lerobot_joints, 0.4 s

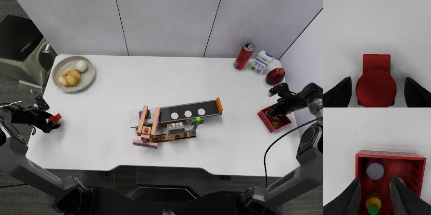R joints -28 113 -76 9 53 -64, 363 -455 71, 15 9 -98, 52 -86 0, 31. L joints 47 111 -63 -30 50 110, 293 497 42, 25 -24 -94, -68 -74 1, 56. Camera 2 0 859, 42 3 -91, 4 -100 -1
{"right_j1.pos": -27.7, "right_j2.pos": 112.5, "right_j3.pos": -76.0, "right_j4.pos": 9.4, "right_j5.pos": 53.0, "right_j6.pos": -63.6, "right_grip.pos": 31, "left_j1.pos": 46.7, "left_j2.pos": 110.8, "left_j3.pos": -63.5, "left_j4.pos": -30.3, "left_j5.pos": 50.3, "left_j6.pos": 109.7, "left_grip.pos": 56}

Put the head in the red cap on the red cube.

{"right_j1.pos": -27.7, "right_j2.pos": 112.5, "right_j3.pos": -76.0, "right_j4.pos": 9.4, "right_j5.pos": 53.0, "right_j6.pos": -63.6, "right_grip.pos": 30, "left_j1.pos": 46.0, "left_j2.pos": 111.9, "left_j3.pos": -63.5, "left_j4.pos": -30.3, "left_j5.pos": 49.0, "left_j6.pos": 110.0, "left_grip.pos": 53}
